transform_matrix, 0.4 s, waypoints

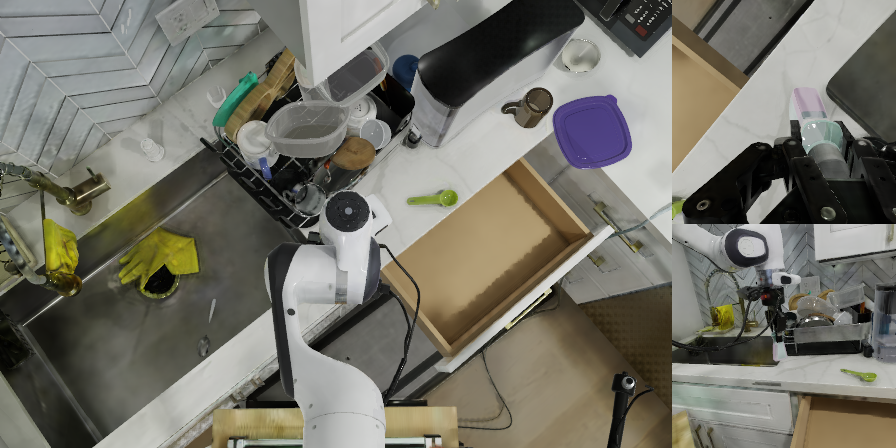R 473 -13 369, -2 1 -100, 20 98 1, 32. Camera 256 -7 1642, 21 0 -98, 0 -100 0
matrix: -0.980 0.198 -0.017 0.473 0.198 0.980 0.010 -0.013 0.018 0.007 -1.000 0.369; gripper: 0.032

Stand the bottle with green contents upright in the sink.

matrix: -0.927 0.372 -0.043 0.419 0.372 0.928 -0.006 0.152 0.037 -0.021 -0.999 0.339; gripper: 0.000
